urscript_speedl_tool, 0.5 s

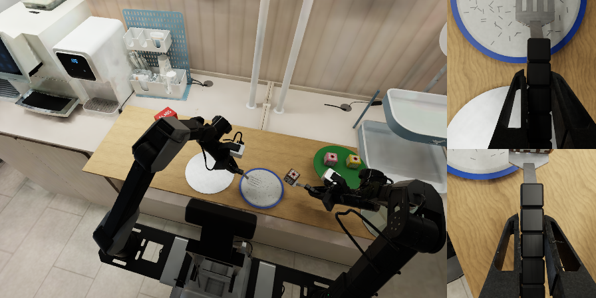R 323 775 363, -61 64 47, 62 2 78, 16. L 42 759 445, 57 79 -21, -34 0 -94, 16. Camera 904, 0 82 58, 100 0 0

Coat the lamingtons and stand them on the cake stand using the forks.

speedl(in_tool([-0.028, 0.051, -0.079, -0.49, -0.02, 0.42]), a=5) # right
rq_move(255) # right
speedl(in_tool([0.000, 0.000, 0.000, 0.00, 0.00, 0.00]), a=5) # left
rq_move(255) # left
